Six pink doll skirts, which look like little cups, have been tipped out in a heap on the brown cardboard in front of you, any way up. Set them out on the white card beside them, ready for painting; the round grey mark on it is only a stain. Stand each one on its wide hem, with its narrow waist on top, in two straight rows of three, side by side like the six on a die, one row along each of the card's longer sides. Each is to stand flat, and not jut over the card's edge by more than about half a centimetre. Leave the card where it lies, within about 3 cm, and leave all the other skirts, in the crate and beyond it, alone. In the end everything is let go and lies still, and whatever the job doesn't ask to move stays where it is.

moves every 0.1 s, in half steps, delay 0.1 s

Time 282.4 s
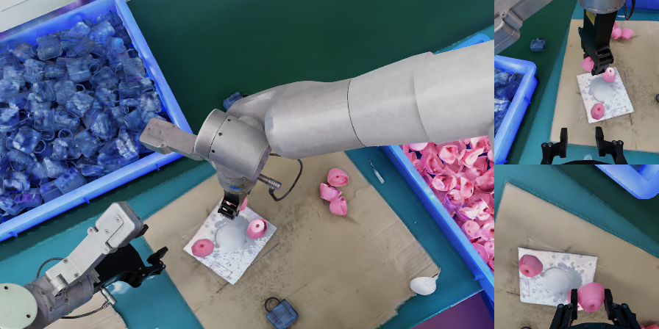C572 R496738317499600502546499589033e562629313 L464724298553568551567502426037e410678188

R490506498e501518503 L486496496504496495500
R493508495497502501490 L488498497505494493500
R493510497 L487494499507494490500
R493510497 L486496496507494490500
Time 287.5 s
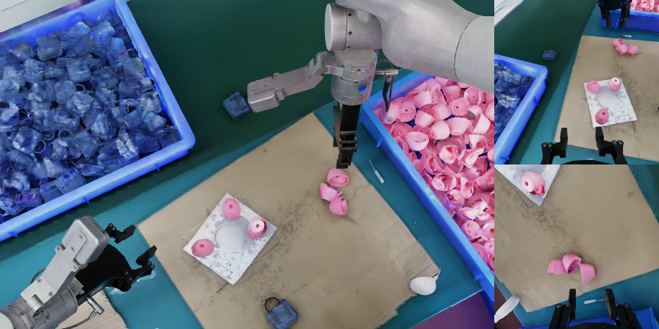C572 R538735336502594467496533594038e586630313 L460722297556557559573500431037e411678180

R509514499492484499500
R505510498496490498500
R503504499
hold
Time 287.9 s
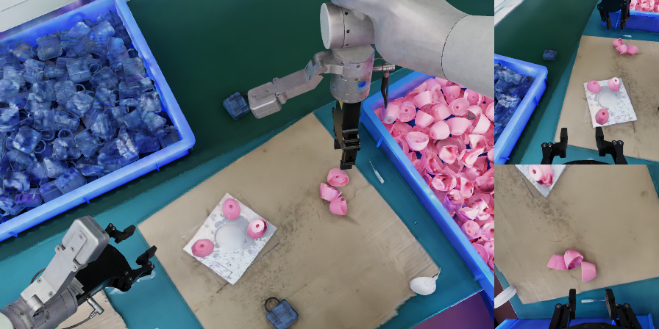C572 R539737336505593463488537592038e583632314 L460722297556557559573500431037e411678180

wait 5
R501524492496498500500 L507498503499504497500
R503548484494494500500 L517496507499506497500
R503554477494494498500 L522496509497508497500
R502546479 L525498508497508497500
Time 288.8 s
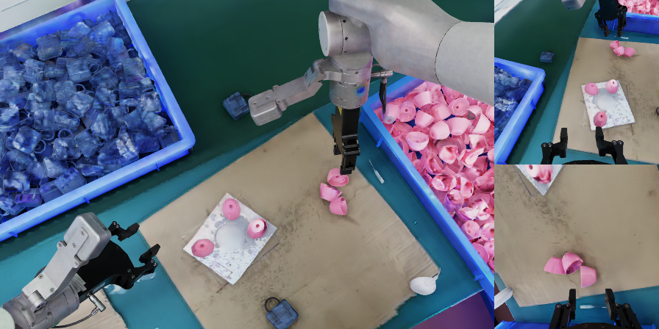C572 R539742334506592461487539591038e582635314 L462721298559557557571498429037e411679182

R502532486e509526499 L521498511498508495500
R501524487e512524498 L524498510498508495500
R498516488499502502493 L521498511497508497500
R500512494499502502493 L525496508497508497500
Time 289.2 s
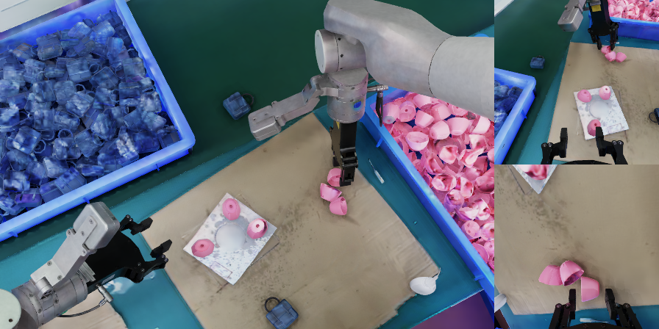C572 R540748332507592461486539591037e582640314 L467721300564556553567494426037e412681187

R500504496499500502486 L522496509498508495500
R498502499500500500486 L522498509498508495500
R498500499500500500486 L522500509497508497500
R498500499500500500487 L525498508497508497500
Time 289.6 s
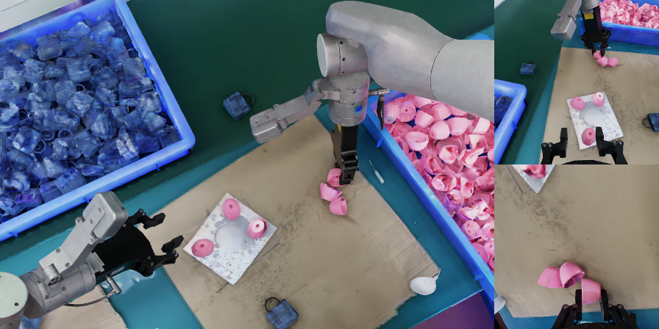C572 R540749331506592461486539591022e582640314 L471720301568554549563490423037e413682192

R498496499500500500488 L522498509497508497505
R498492499500500500493 L522500509497508497505
R497478501500500500493 L522500509497508497500
R499466502500500500493 L525500508498508495500
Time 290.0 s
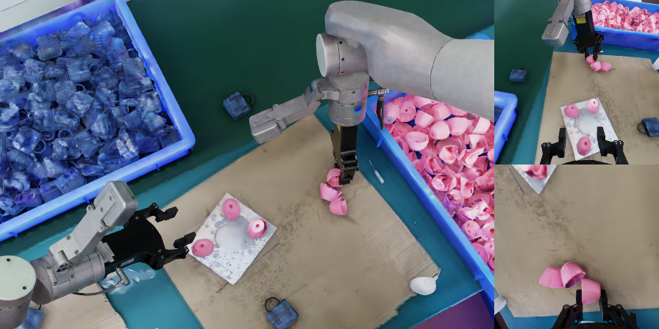C572 R540748331506592461486539591021e583639314 L476720303573553544558487420041e414684197

R496462500503490512490 L523500508498508495500
R493462497508480523490 L523502508497508497500
R485466489510476528490 L522500509497508497500
R478468484510476528490 L525500508497508497500
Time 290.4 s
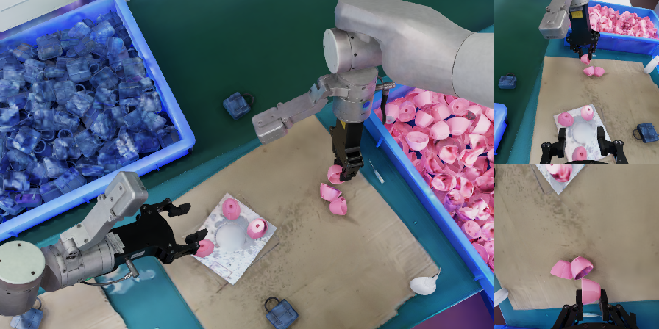C572 R539741330501594465474534590021e589635313 L480720304577551539553483417042e416685201

R474474478510476528490 L523502508497508497500
R472478479510476528490 L523502508498508495500
R471484477510474528490 L523502508498508495500
R471486477510474528490 L524502506497508497500
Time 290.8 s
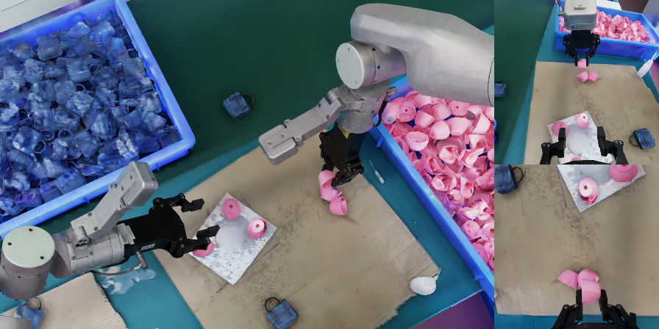C572 R533737326488595471452520586021e598632310 L485721306580549534548480415042e418686206

R472488475510476528490 L526502506497508497500
R472490475511476526490 L525502508497508497500
R472492475509476525490 L523502508498508495500
R470492474508476527490 L524502506498508495500
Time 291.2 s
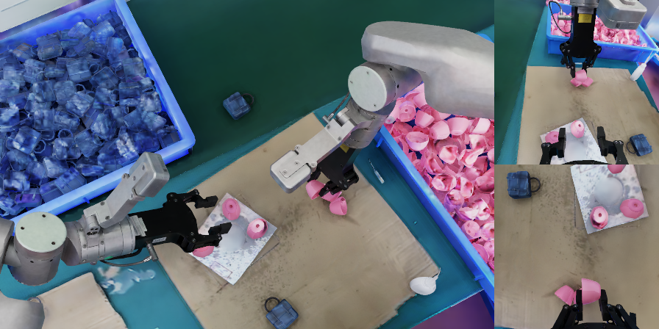C572 R527735322474593475435503576021e604632308 L490721307583547528543477413042e420687211

R472496475510476528490e527518488 L524506506497508497500
R472498473508476527490e524520489 L524504506497508497500
R471498470506476526490 L524504506497508497500e504490528
R470498472509476525490 L522506505497508497500e504488528
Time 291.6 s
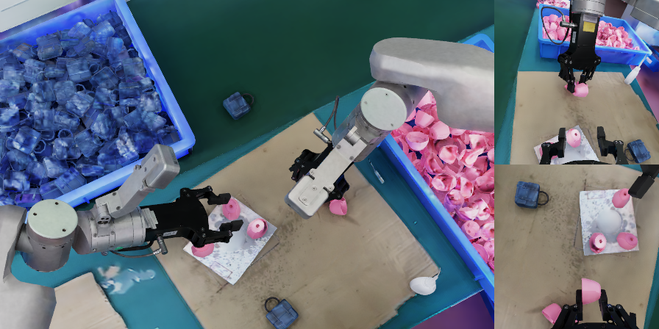C572 R521734318461589475424484563021e608634306 L494722308586545523537474411042e423687216

R472498475511476526490 L522508505497508497505
R473498476509476525490 L523508503498510495505
R478500480509476525490 L523508501498510495500
R481500483509476525490 L521510502497508497500
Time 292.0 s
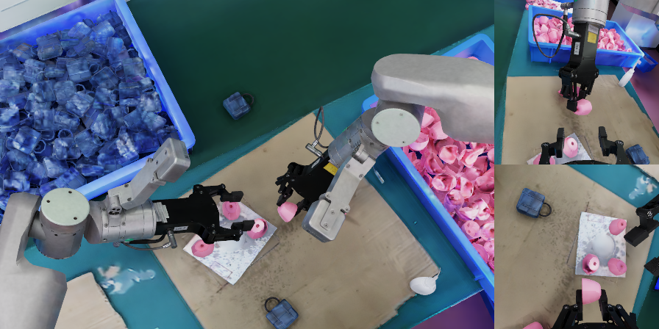C572 R515733313449582474419464546021e610636305 L499723309589542517531471410046e424686221

R492502492505486515490 L514506502e499488517
R493502495505486515490 L513506501499504497500e497484518
R489498495507482520490 L509508499498506499500
R493500495505488515490 L504508500
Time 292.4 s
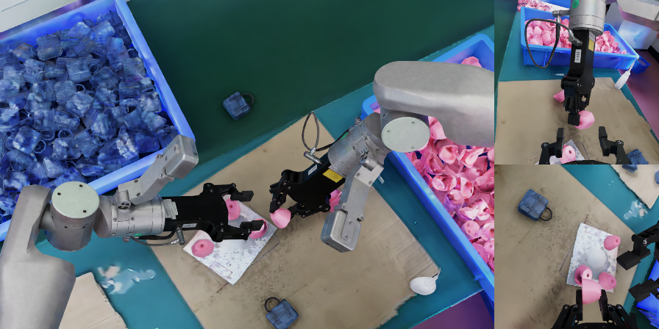C572 R512733311441575470420451533021e610638305 L502724309591540513527469409046e426685224

R493500495506486516490 L509504499499506497500
R490498493508478523490 L510508498498508495500
R491498496509476525490 L512510498497508497500
R490500498509476525490e496530498 L511508500497508497500e506484526
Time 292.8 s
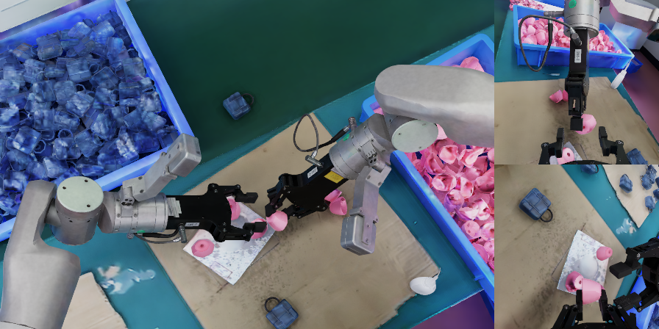C572 R510732310435568465424437519021e610641305 L504726309592538509522467408046e427685227

R494500498505486515490e499522497 L506504500e500482520
R499506497 L498506499
R501504498
hold
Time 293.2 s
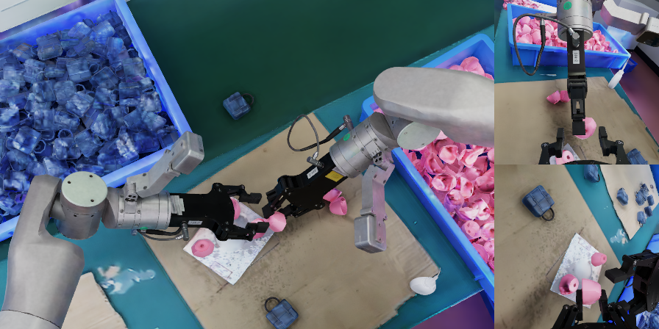C572 R509732309432563462429430511021e610644305 L505727309593537506520466408046e428683230

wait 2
L514510493497502501500
L527520488496504500500
L531522489
L523522492
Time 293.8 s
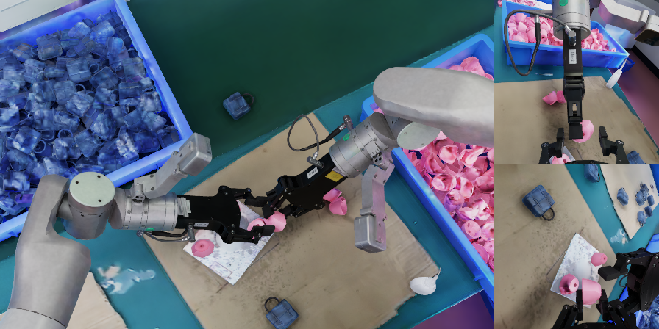C572 R509732309432563462429430511021e610644305 L508728308593537504518464408046e429683231

L512516497498500499493e501492509
L508512497498500499493e496488509
L500508500500500504486
L500502500501500503486
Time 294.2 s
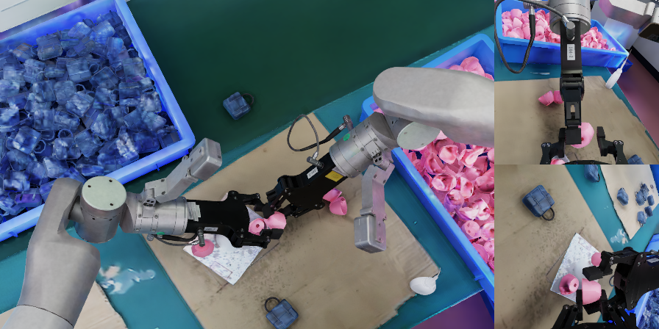C572 R509732309432563462429430511021e610644305 L510731307593536503517463409039e430683232

L500500500500500500486
L500500500500500500486
R501500503500502500515 L498500499500500500493
R501500503500502500514 L500500500500500500493
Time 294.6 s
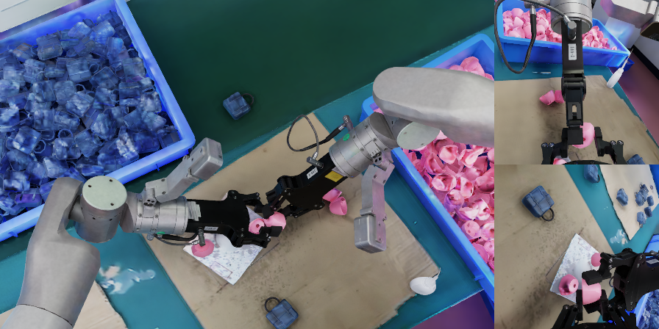C572 R509732309432563462429430511021e610644305 L510731307593537504518464409034e430683232

R499500502500500500511 L501500498500502500493
hold
hold
hold
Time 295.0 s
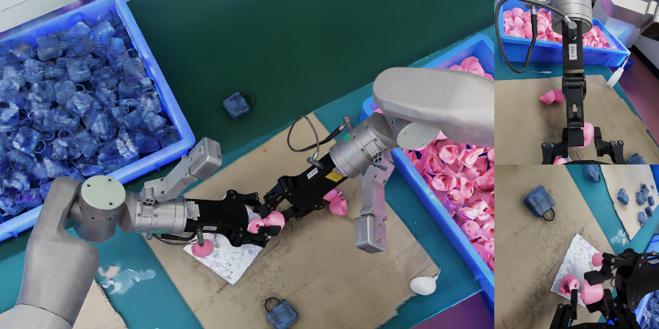C572 R509732309432563462429430511033e610644305 L510731307593537503518464409032e430683232

hold
R510490507 L494508493
R519482512 L485516489
R537472525505502489500 L472526484502500512490
R550468530508500482500 L461528484505500524490
R551468534512498481500 L461518479508502527490
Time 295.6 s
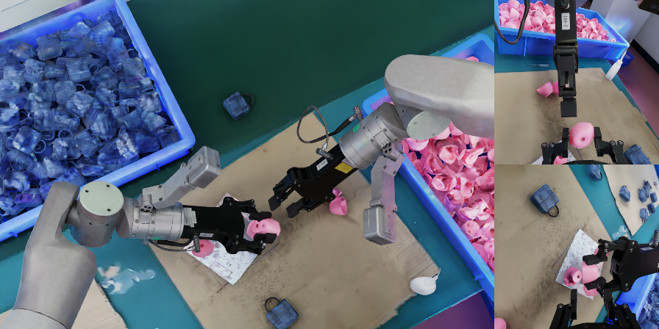C572 R514728313435567463426434511034e613641303 L507735304591541502518466408032e428682231

R548476535511498479500 L459510478508504527490
R541482531511498479500 L461504475508504527490e458458482
R536486528511498479500 L461498475508502527490e457456479
R530492521510498481500 L465494474507504529490
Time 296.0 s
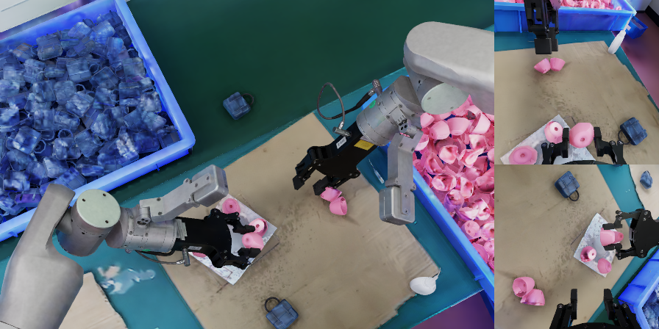C572 R522725319445577468418444506034e616636302 L502737300583556502520473406032e421677227

R526496520510498481500e500494500 L470494479508504527490
R522498514509498478500 L477492482510504528490
R517498511509498480500 L477496484508502527490
R509498504505496487500 L486496492506502516490
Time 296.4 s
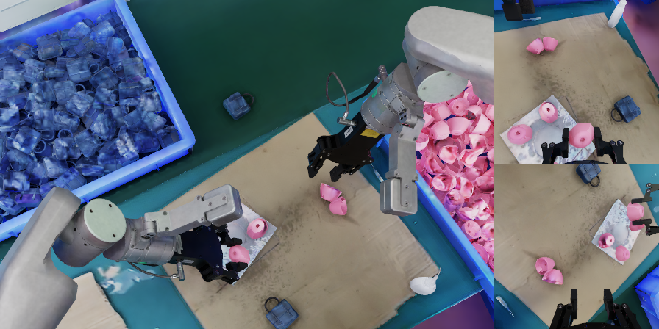C572 R529724324459588474409458502034e616634302 L496736294569572503522483404032e415670224

R509500504505496487500 L487500495506502516490
R513502505507498483500 L485504494506502522490
R506500500505498487500 L491500496506502516490
R506500500506496485500 L492504499506502518490
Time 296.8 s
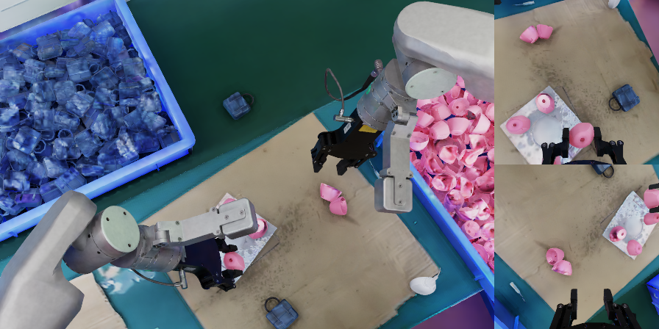C572 R531724326468592478405467500034e613632303 L494737292560580504521490403032e414667224

R510502502509496480500 L487510499507502525490
R509500504511496479500 L493508501508504527490
R510500502509496480500 L497510501509504525490
R506502500505498487500 L498506504506502516490
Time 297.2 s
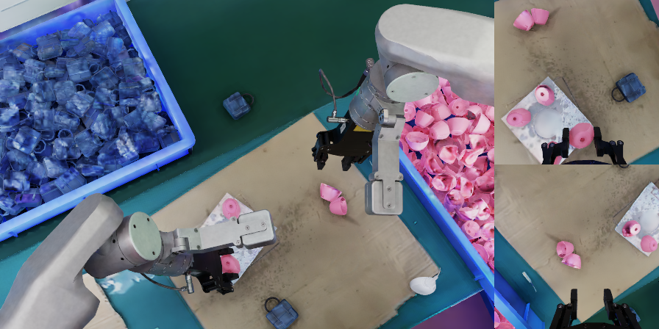C572 R533724328481597484402480497034e610630304 L493739291546589507520497402032e414665226

hold
R502502494 L495498507
R502502494 L496498505
R504502495 L496498505
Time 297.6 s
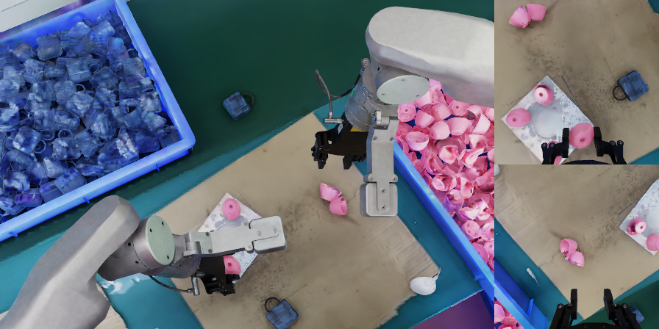C572 R533724328484598486401484497034e609629305 L493739291542591508519500402032e415664228

R503502497 L497500503
L497500503
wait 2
R500502496502498496500 L497520503509500499490
R497504492504498491500 L494538504515500500490
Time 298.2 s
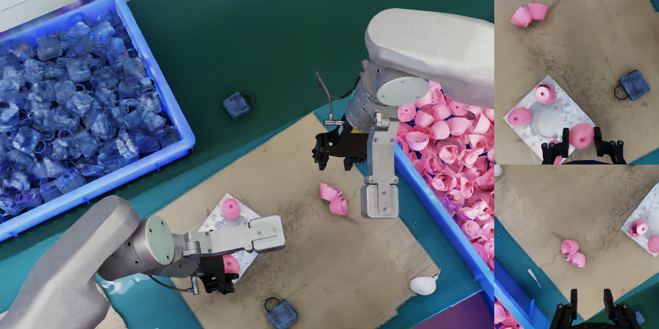C572 R533724327485598486401485496034e608629305 L492740292541590510520502402032e415664228

R493506491505498489500 L499544493509500499490
R492506488505498489500 L502536490
R494506489505500489500 L502524494
R494506489506498492500 L502518496
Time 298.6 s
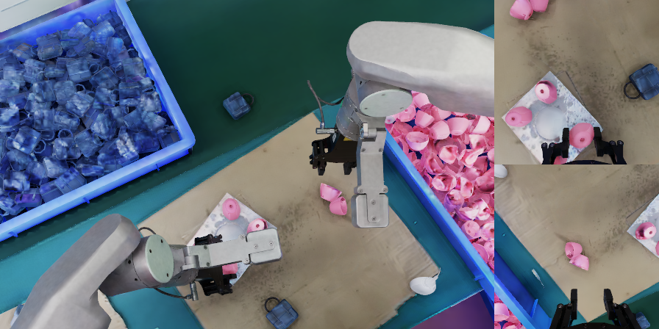C572 R533725326493599489400492495034e605628307 L491746292541590516520508402032e414667225

R494506489506498492500 L503510497498500499514
R497506488505498489500e470478509 L503508497498502499513
R496506490505498489500e464474509 L503504497498502499510
R494502493507498490500 L504504495
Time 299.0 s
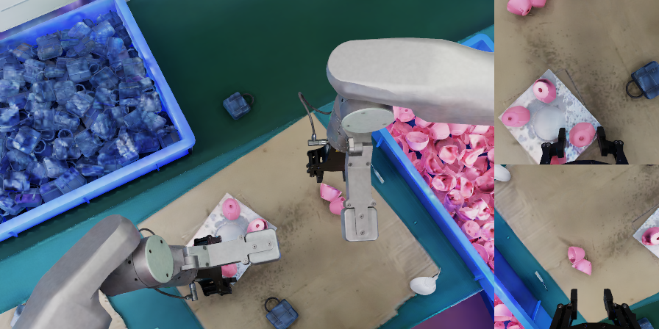C572 R533727324500600492400500495034e601626308 L491748292541590515520507402043e415668225

R493504491507500490500 L503498497
R495506487505498489500 L503494497
R495508487505498489500 L503478497
R497508488505498489500 L503464497
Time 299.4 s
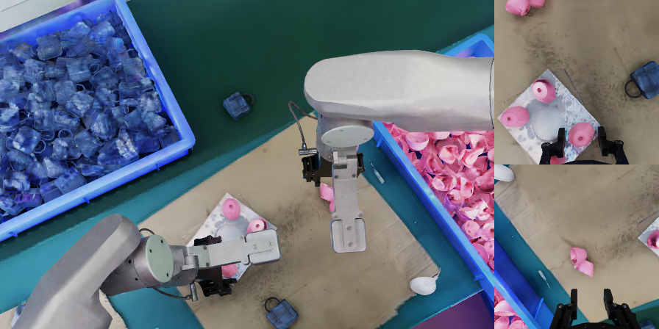C572 R532727322508600497400507494034e595624310 L491747292541590515520507402044e414668225

R497510488505498489500e461484505 L496452505502492494500
R497510488505498489500e458482506 L490448509505484489500
R495506491507498490500 L479450513505482487500
R496506490505498489500 L475456513505482487500
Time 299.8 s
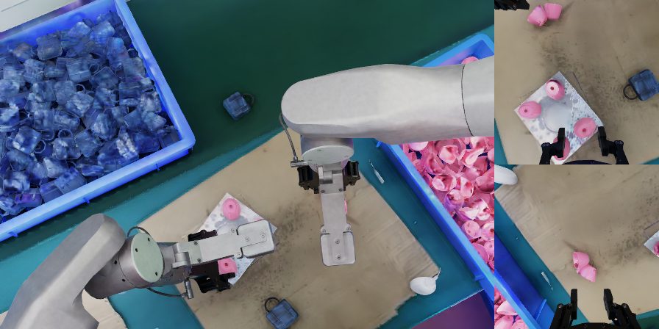C572 R532729320515599501401515494034e588622311 L490738293544588519527508404044e412666221

R497508488505500489500 L468460519505482487500
R498510490505500489500 L465462520504482486500
R498510490505498489500 L467468521504482486500
R498512490505498489500e456490501 L469472517504482486500
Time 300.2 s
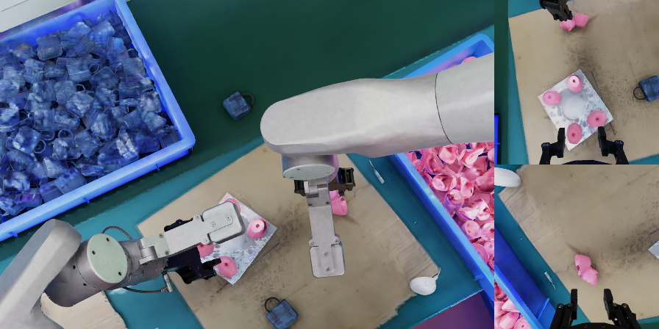C572 R531730319522597504403522494034e583622312 L485731297548583527538508408044e409665215

R499512491505500489500e454490500 L472478514504482486500
R497508497507500490500 L477482514505482487500
R497508497507498490500 L483486510505482487500
R499512493505498489500 L484490506504482486500
